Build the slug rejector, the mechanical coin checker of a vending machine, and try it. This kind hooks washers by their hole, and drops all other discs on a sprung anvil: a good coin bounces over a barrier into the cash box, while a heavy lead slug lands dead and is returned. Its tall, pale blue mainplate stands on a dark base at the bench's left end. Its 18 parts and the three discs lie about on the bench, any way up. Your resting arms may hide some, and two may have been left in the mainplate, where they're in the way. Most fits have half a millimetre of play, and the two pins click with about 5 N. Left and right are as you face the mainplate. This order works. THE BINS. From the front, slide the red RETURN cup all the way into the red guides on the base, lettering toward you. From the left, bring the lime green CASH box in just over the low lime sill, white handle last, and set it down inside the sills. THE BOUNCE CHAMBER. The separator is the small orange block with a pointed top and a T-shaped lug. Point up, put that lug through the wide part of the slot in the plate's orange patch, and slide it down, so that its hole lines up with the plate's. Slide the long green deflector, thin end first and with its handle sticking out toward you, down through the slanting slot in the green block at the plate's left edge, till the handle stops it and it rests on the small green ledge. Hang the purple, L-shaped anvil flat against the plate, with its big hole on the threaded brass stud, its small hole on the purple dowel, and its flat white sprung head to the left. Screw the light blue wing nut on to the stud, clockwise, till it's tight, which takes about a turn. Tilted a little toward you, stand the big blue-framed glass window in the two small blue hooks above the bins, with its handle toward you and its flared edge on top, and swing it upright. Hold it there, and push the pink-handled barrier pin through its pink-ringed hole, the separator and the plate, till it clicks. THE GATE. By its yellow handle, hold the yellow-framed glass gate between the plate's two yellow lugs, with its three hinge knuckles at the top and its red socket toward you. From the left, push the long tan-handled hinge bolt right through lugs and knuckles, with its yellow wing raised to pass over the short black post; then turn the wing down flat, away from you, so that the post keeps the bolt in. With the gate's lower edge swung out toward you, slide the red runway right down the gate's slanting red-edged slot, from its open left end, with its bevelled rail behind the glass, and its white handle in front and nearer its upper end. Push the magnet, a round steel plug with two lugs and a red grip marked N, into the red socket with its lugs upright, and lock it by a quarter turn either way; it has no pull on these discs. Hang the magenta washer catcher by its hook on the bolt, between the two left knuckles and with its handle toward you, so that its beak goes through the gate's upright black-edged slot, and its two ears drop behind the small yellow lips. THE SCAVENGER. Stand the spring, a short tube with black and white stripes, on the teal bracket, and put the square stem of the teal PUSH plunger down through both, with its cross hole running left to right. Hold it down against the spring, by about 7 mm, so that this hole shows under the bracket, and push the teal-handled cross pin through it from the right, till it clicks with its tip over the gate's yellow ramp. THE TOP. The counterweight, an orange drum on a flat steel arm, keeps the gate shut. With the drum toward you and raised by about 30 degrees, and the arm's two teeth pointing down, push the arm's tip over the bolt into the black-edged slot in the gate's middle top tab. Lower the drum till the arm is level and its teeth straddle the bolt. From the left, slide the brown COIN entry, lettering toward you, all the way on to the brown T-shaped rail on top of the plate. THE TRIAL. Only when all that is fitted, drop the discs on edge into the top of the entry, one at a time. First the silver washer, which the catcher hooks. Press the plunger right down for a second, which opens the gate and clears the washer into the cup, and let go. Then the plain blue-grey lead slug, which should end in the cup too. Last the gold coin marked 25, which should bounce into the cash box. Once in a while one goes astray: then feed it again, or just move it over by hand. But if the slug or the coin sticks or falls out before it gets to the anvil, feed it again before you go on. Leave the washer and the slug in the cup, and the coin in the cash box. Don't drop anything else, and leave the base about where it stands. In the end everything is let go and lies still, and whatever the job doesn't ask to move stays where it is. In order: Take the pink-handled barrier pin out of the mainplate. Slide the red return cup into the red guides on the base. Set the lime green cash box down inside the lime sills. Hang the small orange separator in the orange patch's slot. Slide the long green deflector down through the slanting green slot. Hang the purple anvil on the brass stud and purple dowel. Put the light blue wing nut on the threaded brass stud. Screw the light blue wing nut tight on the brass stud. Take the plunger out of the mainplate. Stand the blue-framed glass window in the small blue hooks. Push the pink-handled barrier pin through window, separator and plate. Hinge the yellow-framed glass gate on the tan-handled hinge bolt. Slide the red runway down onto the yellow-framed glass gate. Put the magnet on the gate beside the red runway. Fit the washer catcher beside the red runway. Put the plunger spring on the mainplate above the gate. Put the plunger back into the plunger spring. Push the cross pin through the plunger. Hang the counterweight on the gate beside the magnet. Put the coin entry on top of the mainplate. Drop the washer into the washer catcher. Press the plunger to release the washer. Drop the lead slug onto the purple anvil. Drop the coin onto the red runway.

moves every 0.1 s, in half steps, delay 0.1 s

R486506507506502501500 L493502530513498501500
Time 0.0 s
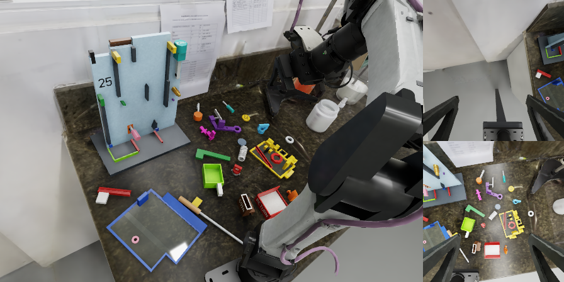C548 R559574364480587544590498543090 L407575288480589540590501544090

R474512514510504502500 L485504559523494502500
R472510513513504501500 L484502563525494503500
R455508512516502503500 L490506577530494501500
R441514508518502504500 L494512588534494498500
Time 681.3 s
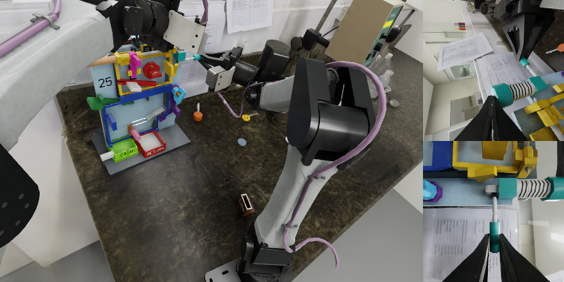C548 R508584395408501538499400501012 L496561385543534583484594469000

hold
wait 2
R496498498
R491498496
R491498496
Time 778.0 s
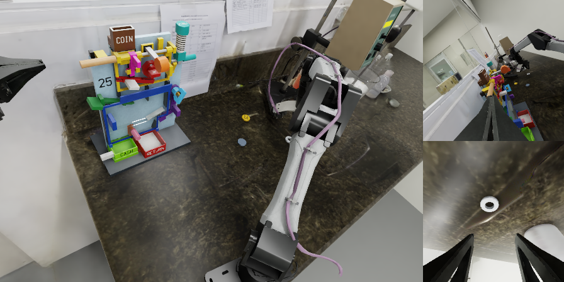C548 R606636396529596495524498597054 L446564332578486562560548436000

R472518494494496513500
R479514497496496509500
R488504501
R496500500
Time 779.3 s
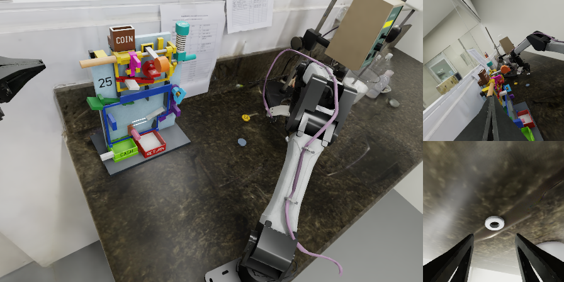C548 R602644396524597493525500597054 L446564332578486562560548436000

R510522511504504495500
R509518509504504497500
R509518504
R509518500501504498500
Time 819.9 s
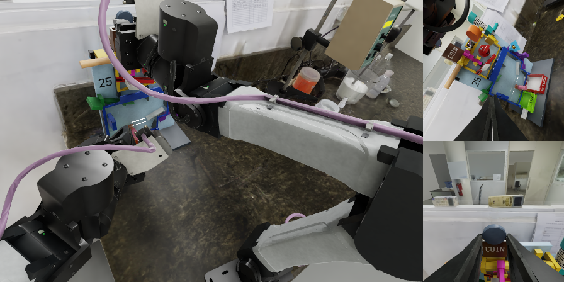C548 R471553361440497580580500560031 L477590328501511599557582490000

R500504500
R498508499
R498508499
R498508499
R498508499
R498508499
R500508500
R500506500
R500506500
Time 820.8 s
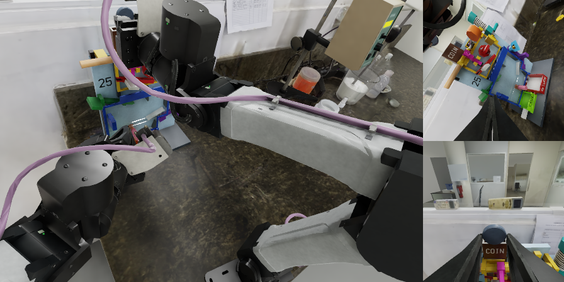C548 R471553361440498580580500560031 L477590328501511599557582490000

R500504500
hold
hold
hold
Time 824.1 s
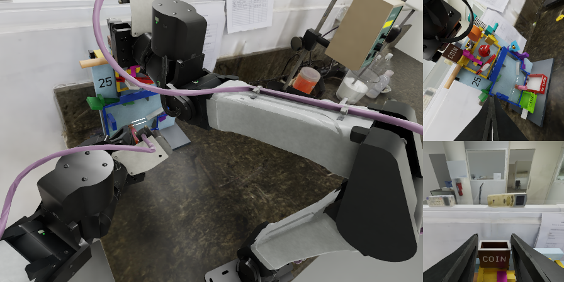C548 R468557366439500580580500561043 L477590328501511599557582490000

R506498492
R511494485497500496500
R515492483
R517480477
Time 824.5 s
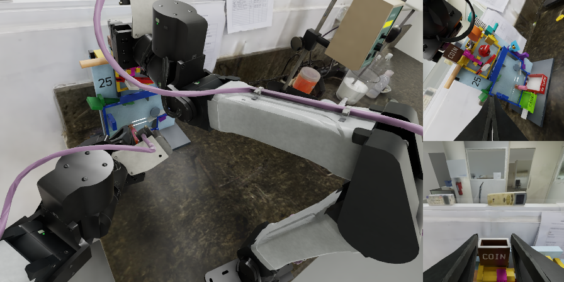C548 R469557365439501580580500561043 L477590328501511599557582490000

R517476477500500500500
R512484484
R505492489
R499502493
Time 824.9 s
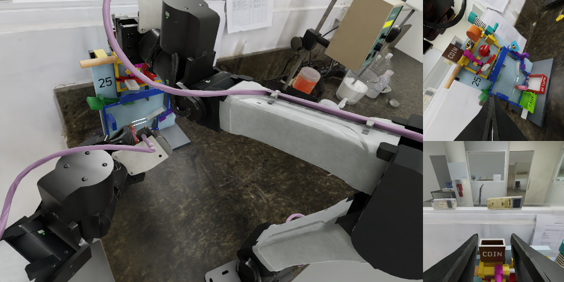C548 R471553363439499580580500561043 L477590328501511599557582490000

R498504495
R498502495
R498500495
R500496496
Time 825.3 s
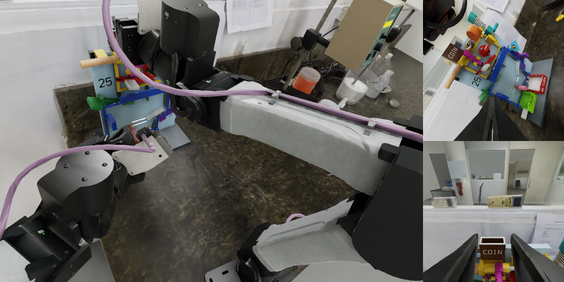C548 R471554363439501579579500561043 L477590328501511599557582490000

R502494496
R503492499
R503492499
R502494501
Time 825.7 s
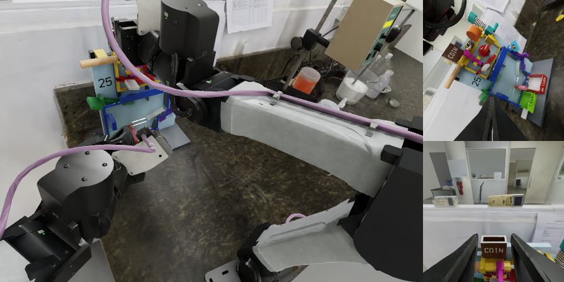C548 R471554362439501579579500561043 L477590328501511599557582490000

R500496500
R500496500
hold
R500496500
R500496500
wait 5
R500496500
hold
hold
R517510497496490489500
R536524495491482481500
R561528498490476473500
R576536503490476469500
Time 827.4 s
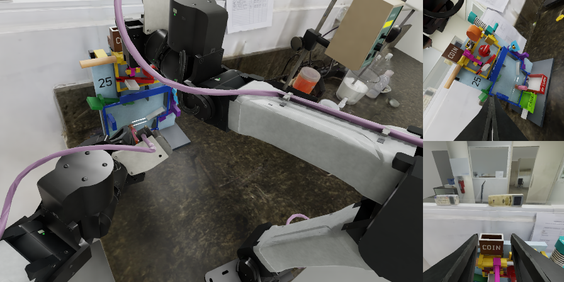C548 R477553363437504577577498563043 L477590328501511599557582490000

R548542496490478473500
R542550495489476471500
R546554497488474468500
R548546501489478471500
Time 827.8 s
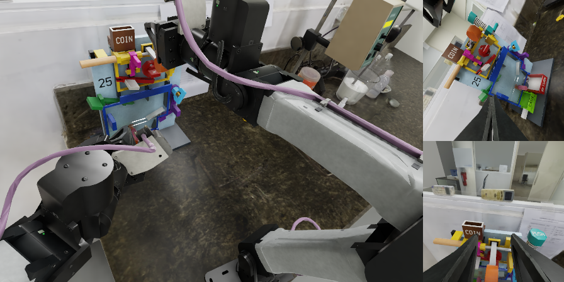C548 R487556364432514572572492569043 L477590328501511599557582490000

R556540502491478472500
R556542498492474470500
R548544496491474472500
R552550502489476471500
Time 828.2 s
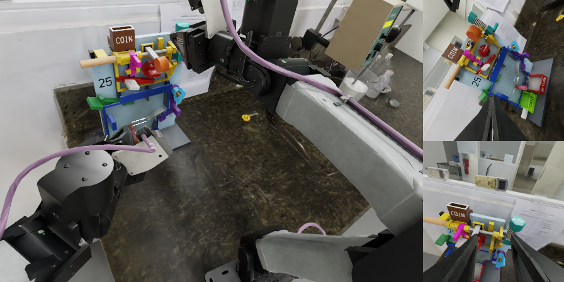C548 R500558368432523570568484572043 L477590328501511599557582490000

R551556504487474467500
R551562509487476467500
R559572515483478466500
R558578512483476466500
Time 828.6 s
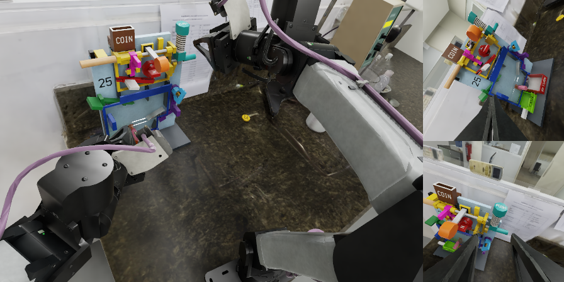C548 R510561371432534565560476576043 L477590328501511599557582490000

R549570509483476470500
R549574508482476467500
R551576509481476465500
R546570506482478472500
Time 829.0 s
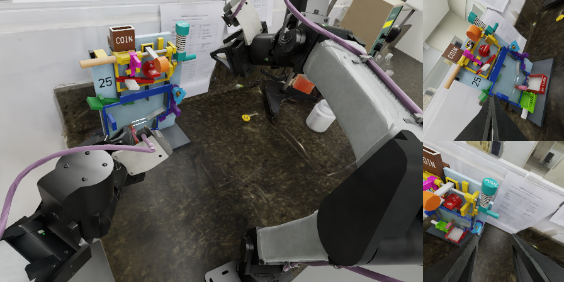C548 R519567376435548559551469580043 L477590328501511599557582490000

R549576508481478469500
R549580508480476468500
R545570508480478473500
R551578509479480470504
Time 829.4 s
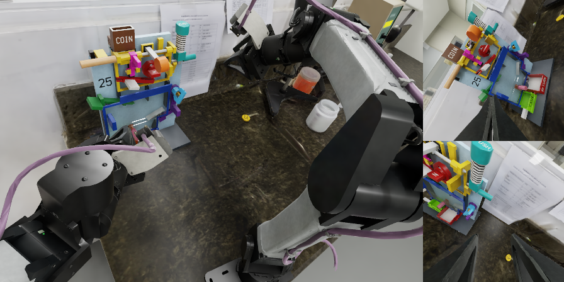C548 R527574381440560553539464585043 L477590328501511599557582490000

R556582508478480467500
R550574506479482470500
R556580508477482469500
R559584506476482467500
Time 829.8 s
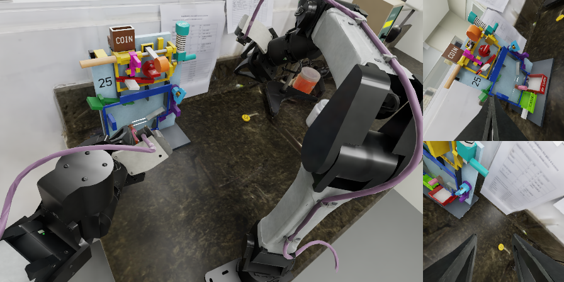C548 R535580386447571546527462589046 L477590328501511599557582490000

R553574505476484471500
R557580505474484470500
R559582506473484468500
R555576501475486473500
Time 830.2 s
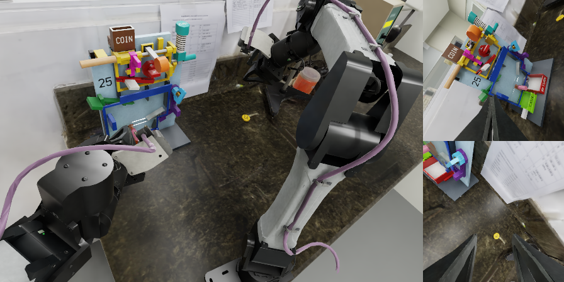C548 R543587392457581541515462591046 L477590328501511599557582490000

R559582501474484470505
R563584503473484468505
R553574500473486472500
R555582501472486471500
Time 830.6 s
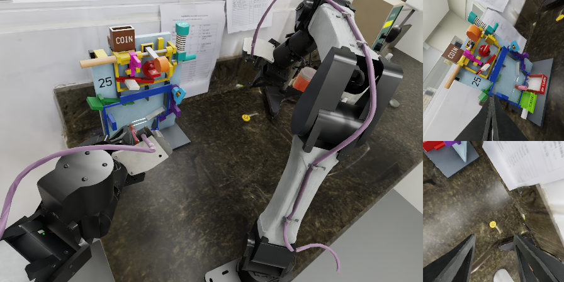C548 R551594397470588536503463593051 L477590328501511599557582490000

R559588501471484469500
R552578498472486474500
R554588499470486470500
R555590499469486468500
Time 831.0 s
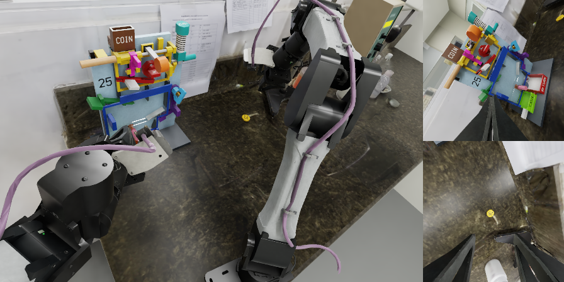C548 R558601402482593531492467594051 L477590328501511599557582490000

R544580496472488474500
R540592499470486470500
R538598500470484466500
R531584499473486472500
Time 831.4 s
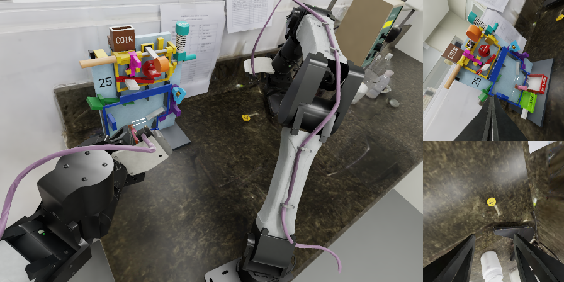C548 R566609408497596527483473595051 L477590328501511599557582490000

R516596499472486471500
R508600506472484469500
R505590504475486473500
R497598501472488474500
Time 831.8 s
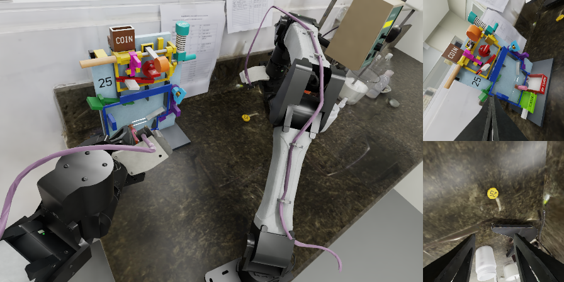C548 R567620413511597521473482595051 L477590328501511599557582490000

R494594495473490478500
R494588495474490479500
R494576484475492484500
R493568481476492489500
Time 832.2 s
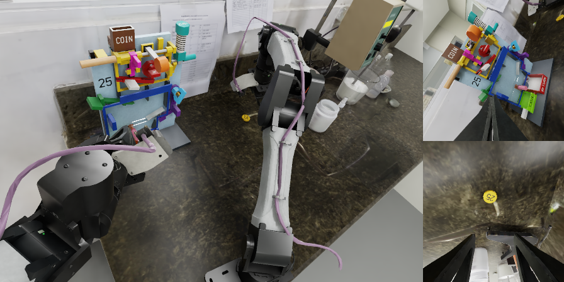C548 R565627416519596519468488594051 L477590328501511599557582490000

R493562481477494492500
R491560481478494494500
R490564475478494496500
R490564469475494497500
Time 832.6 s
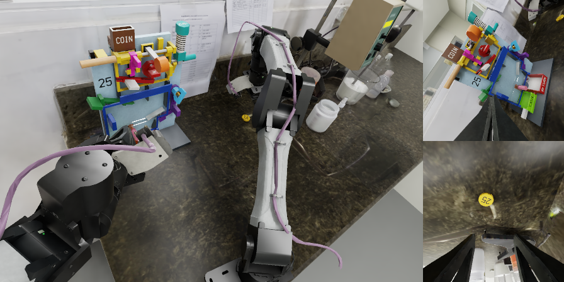C548 R563629418522595520466489593051 L477590328501511599557582490000

R491564472475494497500
R491566472475496497500
R491568472475494497500
R492562465473496496500
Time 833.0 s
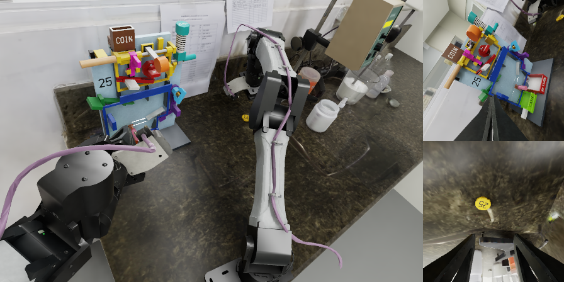C548 R562632420523595520465489593051 L477590328501511599557582490000

R496554465475496497500
R500548462477498498500
R502548459474498499500
R503546460476498500500
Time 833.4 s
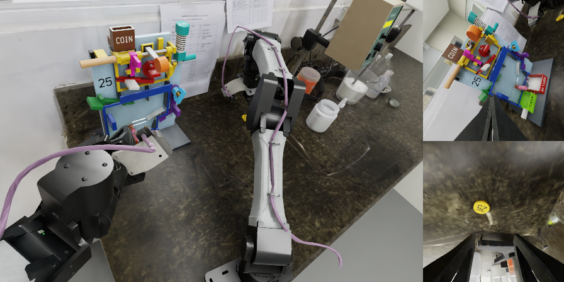C548 R561634420524595519464491593051 L477590328501511599557582490000

R504538464478498501500
R503540466478498499500
R502534472482498500500
R502522481489498499500
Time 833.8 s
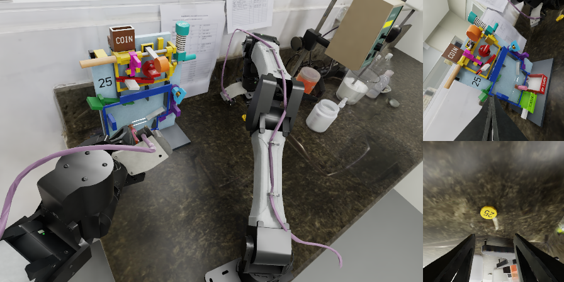C548 R561637416524596512464498593051 L477590328501511599557582490000

R502508490
hold
R502482510
R501480512506500501500
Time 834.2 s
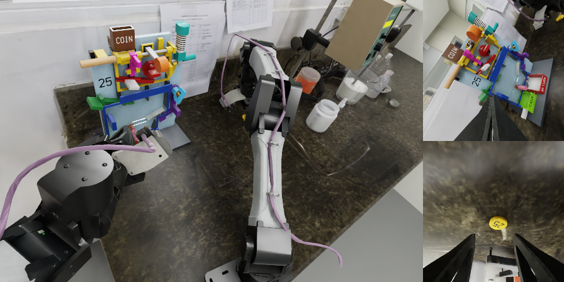C548 R561641414524597507463503593051 L477590328501511599557582490000

R501480512506500501500
R500490504
R501506494
R500510491
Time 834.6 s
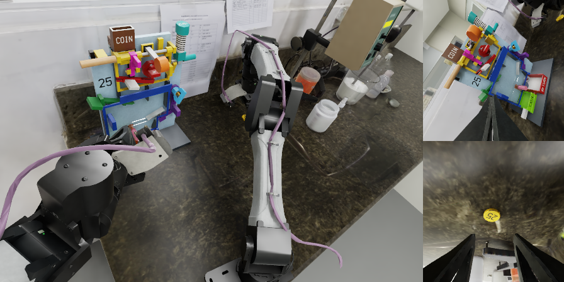C548 R561637416524596511463499593051 L477590328501511599557582490000

R499508493
R498508495
R499506497
hold
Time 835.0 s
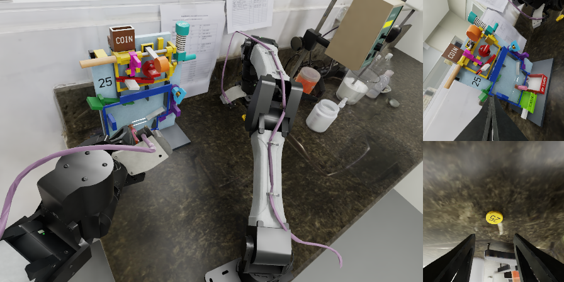C548 R561638415524597510463500593051 L477590328501511599557582490000

hold
hold
hold
hold
